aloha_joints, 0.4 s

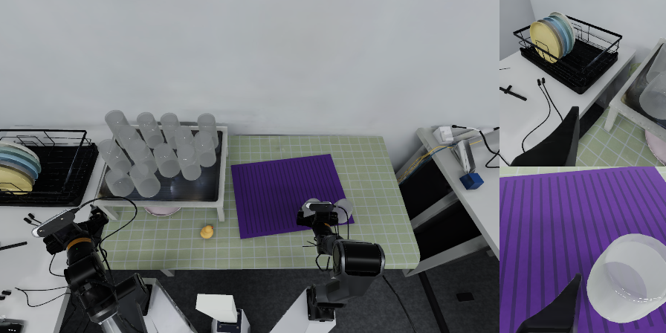R joints 0 90 -13 0 -34 -2, 308 -306 76, 77 1 -64, 1 -100 -1, 96. L joints 35 28 -43 4 46 -8, 154 414 341, 70 55 -46, 62 -79 0, 91. Camera -114 -50 1084, 52 -1 -86, 2 -100 2
[0.614, 0.485, -0.750, 0.063, 0.809, -0.143, 0.91, -0.008, 1.565, -0.227, 0.007, -0.596, -0.034, 0.96]

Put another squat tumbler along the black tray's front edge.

[0.614, 0.485, -0.750, 0.063, 0.809, -0.143, 0.91, -0.007, 1.683, -0.275, -0.003, -0.692, -0.031, 0.93]
